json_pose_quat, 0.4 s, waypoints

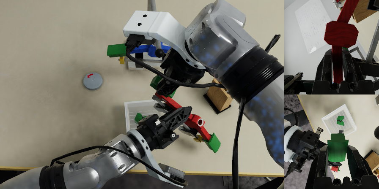R 323 -41 221, 2 36 -93, 91 -38 -13, 27. L 301 -85 155, 62 -78 -12, 30 37 -88, 14. Camera 68 -2 670, 46 0 -89, 0 -100 0
{"right": {"position": [0.323, -0.041, 0.221], "rotation": [0.151, -0.825, -0.534, -0.109], "gripper": 0.027}, "left": {"position": [0.301, -0.085, 0.155], "rotation": [0.363, -0.071, 0.744, -0.556], "gripper": 0.014}}

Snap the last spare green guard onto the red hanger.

{"right": {"position": [0.330, -0.036, 0.213], "rotation": [0.154, -0.829, -0.528, -0.105], "gripper": 0.000}, "left": {"position": [0.302, -0.085, 0.155], "rotation": [0.363, -0.072, 0.744, -0.557], "gripper": 0.000}}
